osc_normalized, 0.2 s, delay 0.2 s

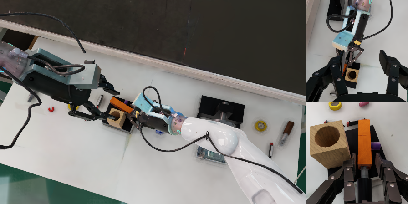R 500 146 65, 26 73 -64, 94 -35 -2, 34. L 425 150 327, 7 -63 -77, -100 -8 -2, 61. Camera 232 5 931, 34 7 -94, 20 -98 0

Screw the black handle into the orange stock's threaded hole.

[-0.001, -0.001, 0.002, 0.000, -0.001, -0.011, 1.00, 0.000, 0.000, 0.000, 0.000, 0.000, 0.000, -0.31]
